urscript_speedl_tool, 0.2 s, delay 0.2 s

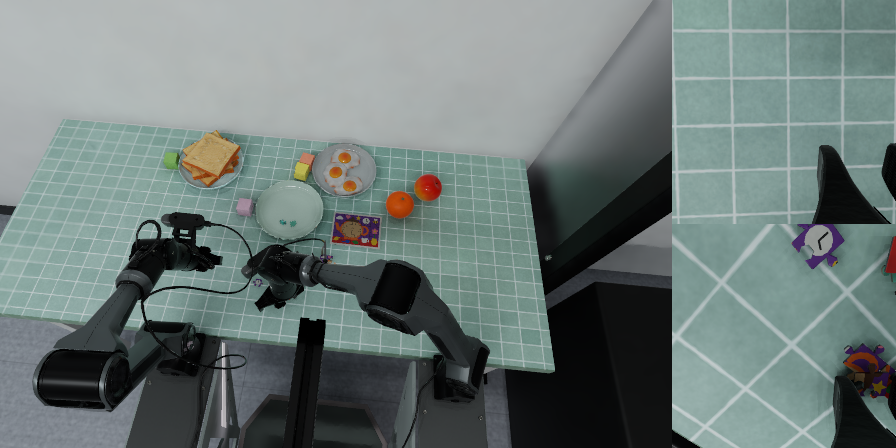R -103 965 305, 0 100 0, 78 0 62, 25. L -304 896 376, 3 94 34, 99 0 -10, 29. Camera 979, 2 89 46, 100 -2 0

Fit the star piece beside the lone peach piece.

speedl(in_tool([0.000, 0.001, -0.006, 0.00, 0.00, 0.00]), a=5) # right
rq_move(215) # right
speedl(in_tool([0.000, 0.000, 0.000, 0.00, 0.00, 0.00]), a=5) # left
rq_move(178) # left
